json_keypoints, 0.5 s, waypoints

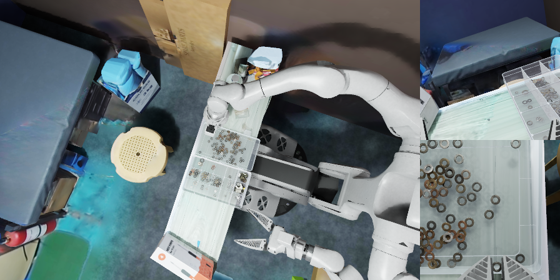R 607 -84 39, 0 16 -99, 100 3 0, 9. L 360 269 158, 93 2 -37, -11 -95 -30, 119. Camera 556 99 1278, 4 -9 -99, -94 -34 0
{"right": {"points": [607.7, -103.3, 157.0, 592.6, -84.7, 38.5, 621.7, -83.8, 38.6]}, "left": {"points": [248.6, 267.3, 202.7, 352.5, 203.4, 136.9, 367.1, 335.0, 178.6]}}

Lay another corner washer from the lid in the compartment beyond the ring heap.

{"right": {"points": [558.1, -42.3, 201.6, 544.5, -30.5, 82.1, 572.0, -29.5, 82.3]}}
